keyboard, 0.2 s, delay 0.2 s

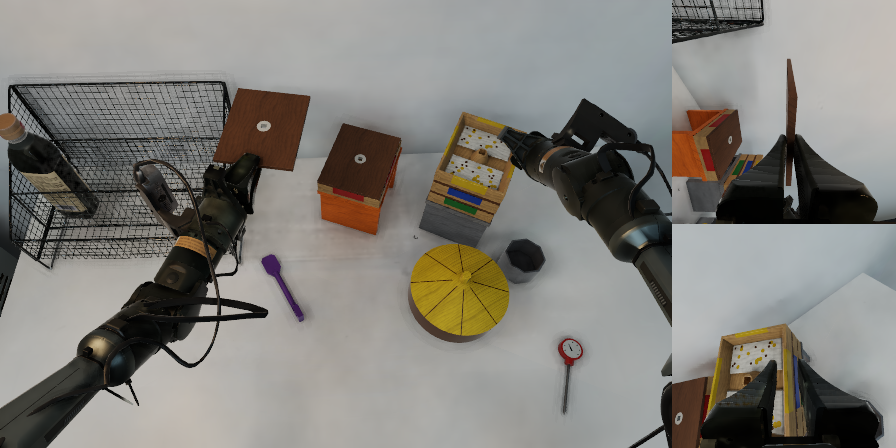R 299 570 457, 7 69 72, 85 34 -41, 21. L -117 508 387, 35 1 94, 0 -100 1, 6. Camera 792, 0 87 50, 100 0 0

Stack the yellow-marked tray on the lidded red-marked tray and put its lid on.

R> a3 f6 w1 L> f1 x6
